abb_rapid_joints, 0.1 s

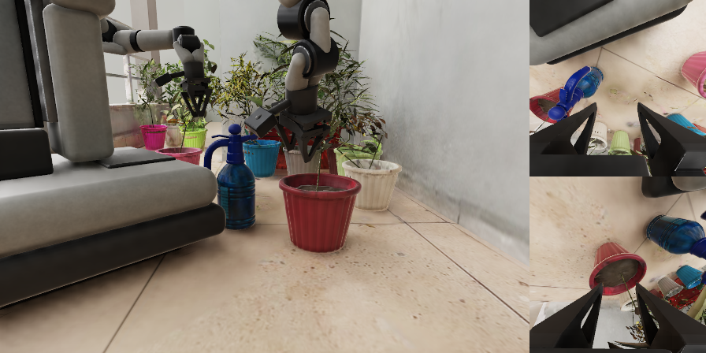R joints -8 117 -39 -127 -74 -22 7, 281 -367 233, 29 27 -92, 10 95 31, 50. L joints -44 50 -56 -129 -38 -45 -83, 300 37 296, 1 -7 -100, 29 95 -7, 64. Camera -193 -782 330, 66 72 -23, 74 -68 0
T_ROB_R: MoveAbsJ [-8.5,117.2,-38.8,-126.8,-74.4,-22.1,7.4], vmax, fine, tool0;
T_ROB_R: g_MoveTo 50.2;
T_ROB_L: MoveAbsJ [-44.1,50.5,-56.5,-128.7,-37.6,-44.8,-83.2], vmax, fine, tool0;
T_ROB_L: g_MoveTo 64.1;

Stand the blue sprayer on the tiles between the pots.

T_ROB_R: g_MoveTo 49.7;
T_ROB_L: MoveAbsJ [-48.4,42.3,-60.0,-123.0,-36.8,-45.7,-85.0], vmax, fine, tool0;
T_ROB_L: g_MoveTo 64.6;
